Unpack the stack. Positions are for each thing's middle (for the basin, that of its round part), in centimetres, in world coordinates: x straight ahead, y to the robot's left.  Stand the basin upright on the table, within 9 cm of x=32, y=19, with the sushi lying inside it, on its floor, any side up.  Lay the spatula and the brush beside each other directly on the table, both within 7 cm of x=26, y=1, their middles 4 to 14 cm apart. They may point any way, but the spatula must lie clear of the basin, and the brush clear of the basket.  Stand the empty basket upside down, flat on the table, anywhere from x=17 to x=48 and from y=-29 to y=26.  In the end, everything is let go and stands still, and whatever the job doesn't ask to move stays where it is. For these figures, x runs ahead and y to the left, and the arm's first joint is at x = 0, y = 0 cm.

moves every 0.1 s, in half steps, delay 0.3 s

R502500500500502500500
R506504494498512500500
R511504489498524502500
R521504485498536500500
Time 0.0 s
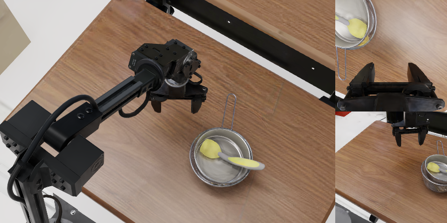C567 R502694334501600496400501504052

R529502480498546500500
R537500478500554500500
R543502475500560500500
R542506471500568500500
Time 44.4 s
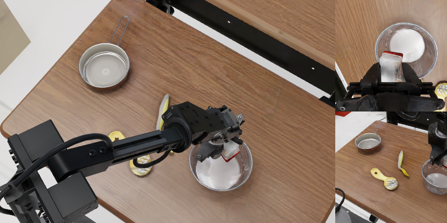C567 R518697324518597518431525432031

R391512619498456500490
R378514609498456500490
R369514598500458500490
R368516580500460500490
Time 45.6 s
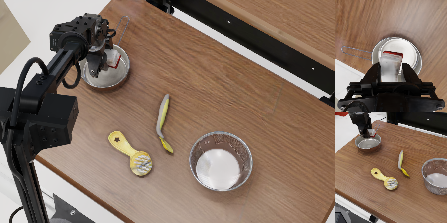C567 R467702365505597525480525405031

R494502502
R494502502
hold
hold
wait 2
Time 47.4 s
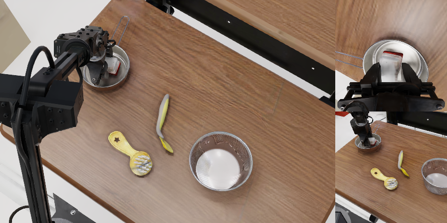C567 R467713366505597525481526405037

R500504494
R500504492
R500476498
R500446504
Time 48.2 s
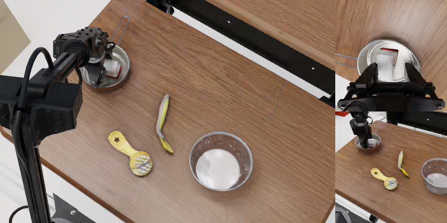C567 R467708363504598520481521404041

R500488504
R502494502
R502494502
R500494502
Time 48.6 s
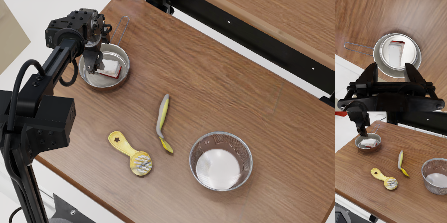C567 R467699365504597524481524405041

R500496502
R502496502
R502496502
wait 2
R504500500500504500500
R512504497504510500500
R524506495508520502500
R538510492514532503500
R553514485518542505500
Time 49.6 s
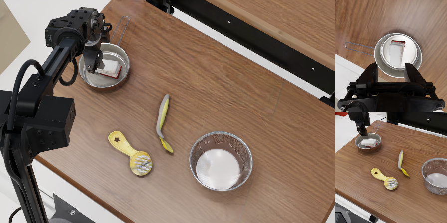C567 R467699365505597525478526406041

R565516476520548507500
R572516470524554507500
R574514462529560508500
R576512456531564510500
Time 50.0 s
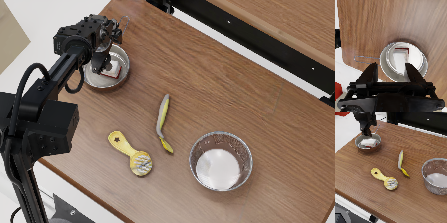C567 R475700364509593535456536418041

R577510447535566510500
R577506441537566510500
R572504432537564510500
R566498428539564510500
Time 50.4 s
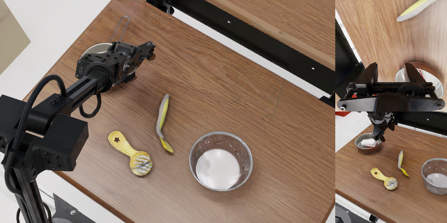C567 R489702358522584550425548455041

R560496424541562510500
R552494423539558508500
R542492423537552508500
R534490426536546506500
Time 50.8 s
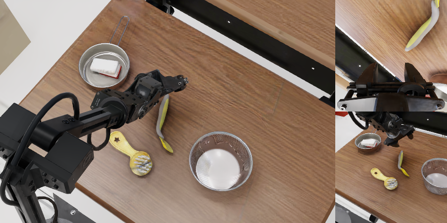C567 R503701346541569559412546508041

R526488432532540504500
R518490439526534502500
R513492449522528501500
R510494459518522503500
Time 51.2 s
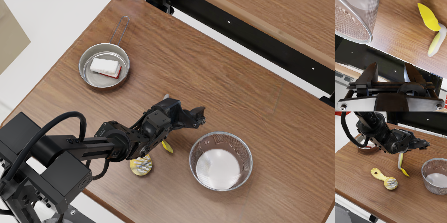C567 R510698333558556559419535547041

R504498472510514501500
R503500484504506500500
R499502490
R500502492
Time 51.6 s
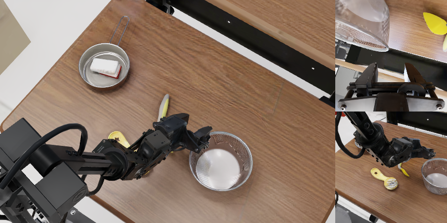C567 R512697326566549557426527561041

R500502492
R500502492
R500502492
R500502494
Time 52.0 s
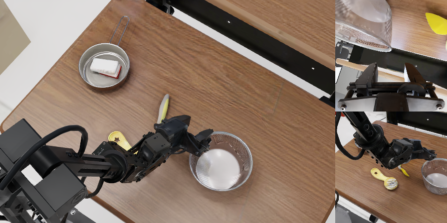C567 R512697326566549557426527562041

hold
hold
hold
hold
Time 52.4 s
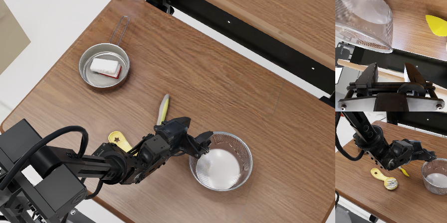C567 R512697325567549556427527563041

hold
R504520496500500500486
R508540492500500500486
R506544492496500502492
R504540492494500504500
R504524496
R504516498
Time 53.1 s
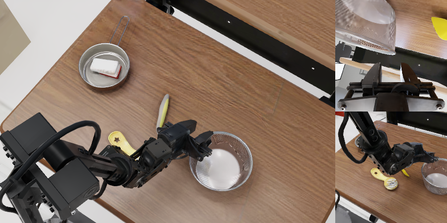C567 R514701324568546557428527564028

R502510500498500502472
R500504502500500500472
R500504502500498500486
R502504502500500502495
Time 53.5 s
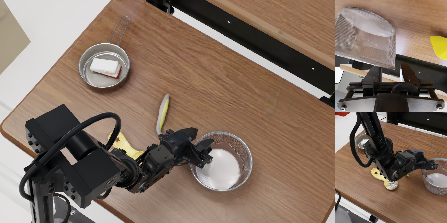C567 R514703323568548556428527564014

R500504502500498500495
R500504502500500500495
R514470501504504502496
R528436502508508502495
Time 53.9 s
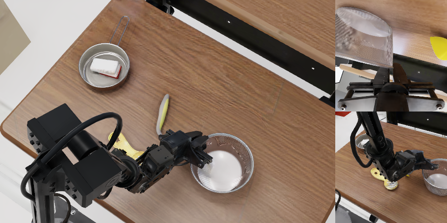C567 R514703323568547557428527564005

R550438497518514499495
R570442500527518490495
R548470497516514495495
R542476498514512497496
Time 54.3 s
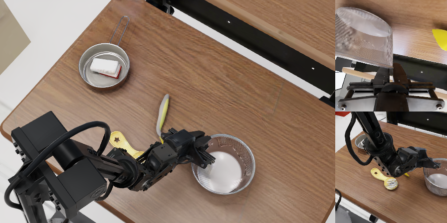C567 R518697323569547556430520569005

R548470501520512497496
R548470499518512495496
R528484498508508498496
R524486499506506498496
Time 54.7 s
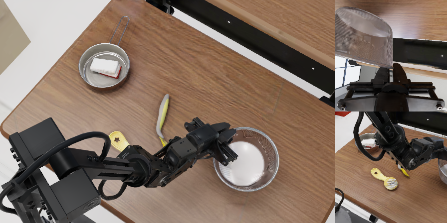C567 R528691322575538554439511578005

R528484500510508497496
R528484498510508497496
R522486499508506498496
R520488499506506498496
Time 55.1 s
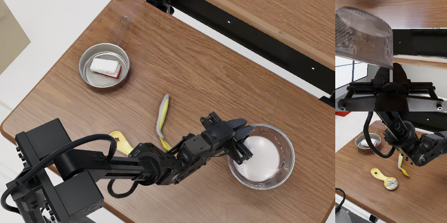C567 R533688322578533553442507581005

R518488499506506498496
R518486499508506498496
R520488499506506500496
R516490497506506500496
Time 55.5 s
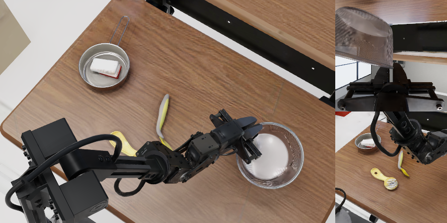C567 R536686323580531552444504583005

R510492499
R506496498
R506494498
R506494500
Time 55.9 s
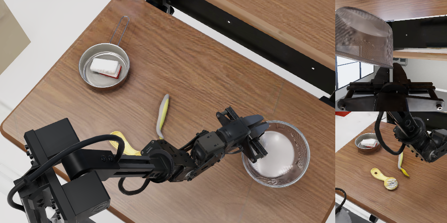C567 R538686322581530551446502584005

R506494500
R504496500
hold
hold
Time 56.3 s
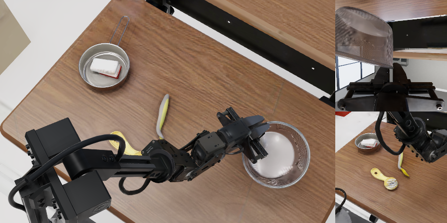C567 R538685322581529551447501585005

hold
R500498500537514522496
R500500500577526546496
R500498500585530549496
R500500500583528549496
R500500502585528549496
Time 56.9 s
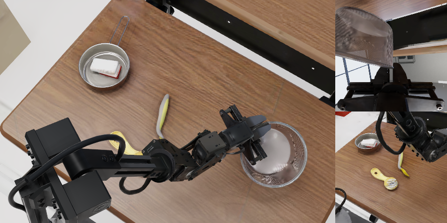C567 R539685322582529550464458583005

R500500500585530551496
R498500502585530551496
R498500502585528549496
R500498502585528549496
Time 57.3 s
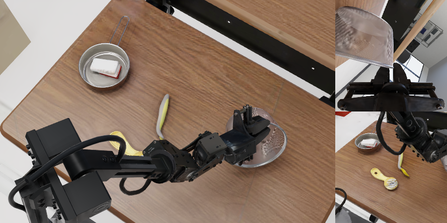C567 R539685322582529550508409540005

R498502502583528551496
R498502502583528549496
R498500502585530549496
R496530500562518532496
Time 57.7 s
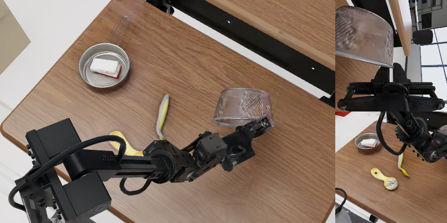C567 R539685322582528550543412479005

R494560500537508514496
R492556498517504509496
R494558500517504513496
R496564504531508512496
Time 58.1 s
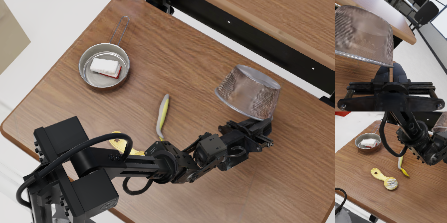C567 R540688323583523551554445437005

R494572504531508512496
R492578504529506514496
R494550506516502507496
R494534506
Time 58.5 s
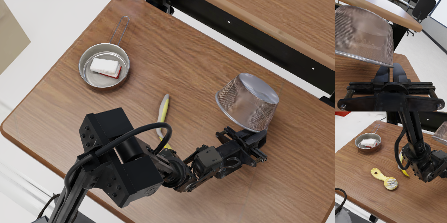C567 R539701321584522550554462425005

R494514506
R494504508
R494502508502498500514
R494500508502498500511
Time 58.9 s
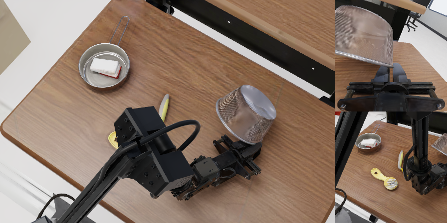C567 R539708321584521550554469422005

R496498508502498500507
R496500506
R496500508
R496500506
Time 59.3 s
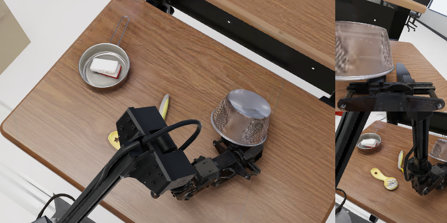C567 R539709321584521550554469421015

R490504499494498508500
R483508491491500517500
R475512487487500521500
R473514486487500521500
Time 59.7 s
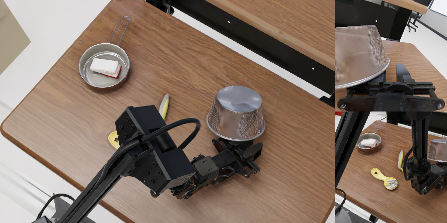C567 R538710322583524550555470422015

R469512482489498521500
R465508480489498519500
R461500476491500513500
R458494472494500508500
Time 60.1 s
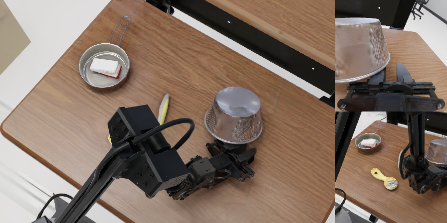C567 R534713319579539547559472424015

R460474472496498506500
R462456474496498504500
R471420482498498502536
R479396483498500502536
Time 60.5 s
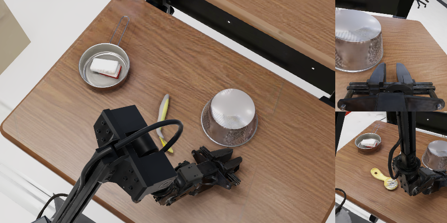C567 R527711315577545546560473425015

R489424491500500496522
R496468494502500494505
R496502492
R496506492
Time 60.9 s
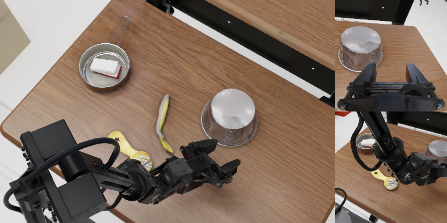C567 R523693314577544546560473425050

R496506492
R496506492
R496504496
hold
hold
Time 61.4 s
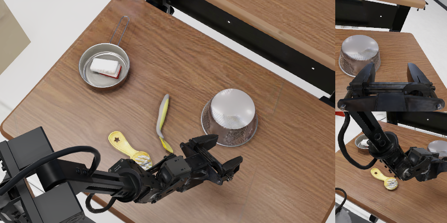C567 R523694313577544546560473425050

hold
hold
hold
hold
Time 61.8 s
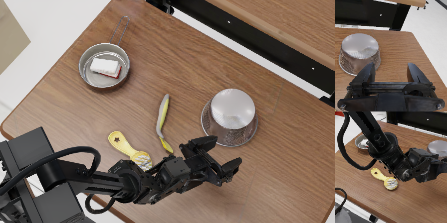C567 R523694313577545546560473425050

hold
hold
hold
hold
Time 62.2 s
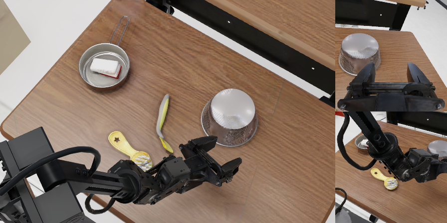C567 R523694313577545546560473425050

hold
hold
hold
hold
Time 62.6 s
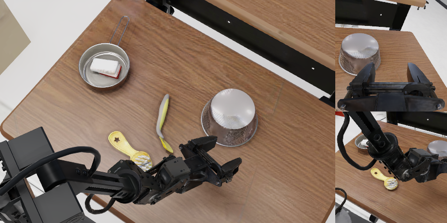C567 R523694313577545546561473425050

done
